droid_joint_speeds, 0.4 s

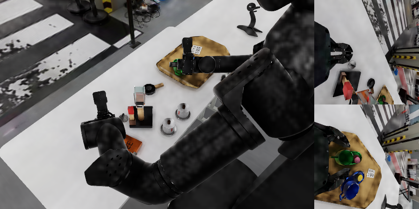R joints -15 -16 30 -74 -59 -2 -66, 502 -308 56, 50 -55 -67, -76 -65 -4, 83. L joints -40 49 -64 -80 52 24 -6, 539 229 79, 55 -39 -74, -59 -81 -1, 7. Camera 5 535 918, 38 -48 -79, -78 -62 0

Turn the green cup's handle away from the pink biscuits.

[-0.05, 0.12, 0.22, 0.40, 0.31, -0.53, 0.09, 0.17, 0.71, 0.64, 0.25, -1.07, 0.51, -0.15, 0.93, 1.00]
